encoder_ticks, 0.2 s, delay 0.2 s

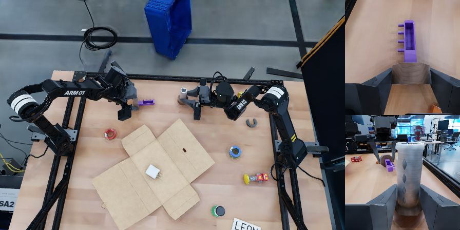R joints -39 133 49 77 -32 -3, 259 -27 47, 16 98 -12, 99 -16 -1, 28. L joints 51 94 40 -5 24 35, 222 189 25, 10 -60 -80, -99 -16 0, 46. Camera -224 7 992, 38 1 -92, 5 -100 1
1602,3567,2605,2924,1687,2013,28,2627,3123,2503,1989,2324,2441,46

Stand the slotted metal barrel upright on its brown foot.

1602,3590,2611,2940,1686,2013,0,2627,3123,2503,1989,2324,2441,0
